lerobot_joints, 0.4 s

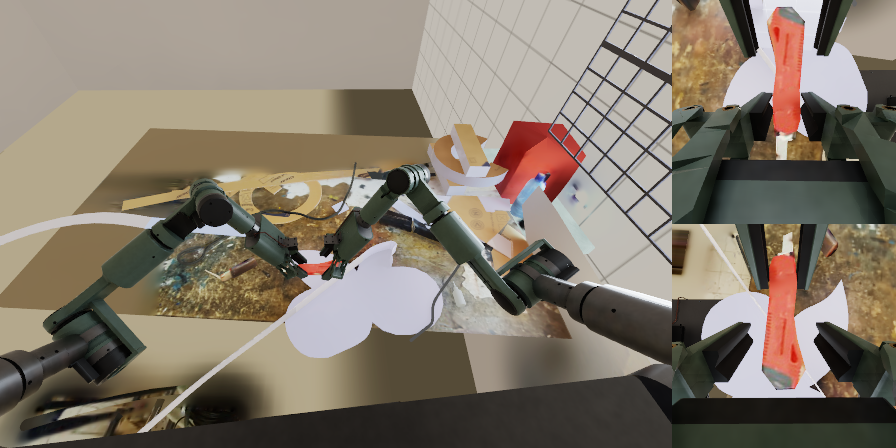R joints 138 -90 -104 -69 47 94 -53, 551 -24 141, 0 49 -87, 100 0 0, 63. L joints 45 94 -56 -80 -47 84 31, 550 39 143, 0 -49 -87, -100 0 0, 30. Torso joints 668. Base. Head -6 49. Camera 107 -7 821, 66 -7 -75, -10 -99 1
{"right_j1.pos": 138.3, "right_j2.pos": -89.5, "right_j3.pos": -103.5, "right_j4.pos": -68.5, "right_j5.pos": 46.5, "right_j6.pos": 93.5, "right_j7.pos": -53.1, "right_grip.pos": 83, "left_j1.pos": 45.2, "left_j2.pos": 93.6, "left_j3.pos": -55.9, "left_j4.pos": -80.0, "left_j5.pos": -46.8, "left_j6.pos": 84.4, "left_j7.pos": 31.4, "left_grip.pos": 39, "t1.pos": 668.4, "forward.pos": 0.0, "left.pos": 0.0, "turn_left.pos": 0.0, "pan.pos": -5.6, "tilt.pos": 48.7}

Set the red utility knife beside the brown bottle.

{"right_j1.pos": 138.2, "right_j2.pos": -85.4, "right_j3.pos": -100.3, "right_j4.pos": -75.0, "right_j5.pos": 48.2, "right_j6.pos": 100.5, "right_j7.pos": -49.6, "right_grip.pos": 100, "left_j1.pos": 46.4, "left_j2.pos": 91.8, "left_j3.pos": -56.7, "left_j4.pos": -82.0, "left_j5.pos": -47.2, "left_j6.pos": 85.1, "left_j7.pos": 32.3, "left_grip.pos": 0, "t1.pos": 668.4, "forward.pos": 0.0, "left.pos": 0.1, "turn_left.pos": 0.0, "pan.pos": -5.6, "tilt.pos": 48.7}
